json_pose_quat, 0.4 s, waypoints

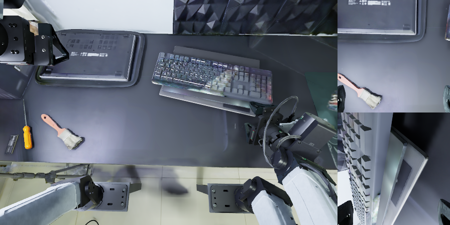R 253 -272 69, 80 14 -58, -57 -7 -82, 83. L 281 266 316, 48 -2 -88, -2 -100 2, 98. Camera 49 -1 571, 39 1 -92, 1 -100 0
{"right": {"position": [0.253, -0.272, 0.069], "rotation": [0.355, -0.671, 0.582, -0.291], "gripper": 0.083}, "left": {"position": [0.281, 0.266, 0.316], "rotation": [0.009, 0.969, -0.006, 0.247], "gripper": 0.098}}

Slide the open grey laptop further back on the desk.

{"right": {"position": [0.259, -0.274, 0.067], "rotation": [0.361, -0.648, 0.585, -0.327], "gripper": 0.082}}
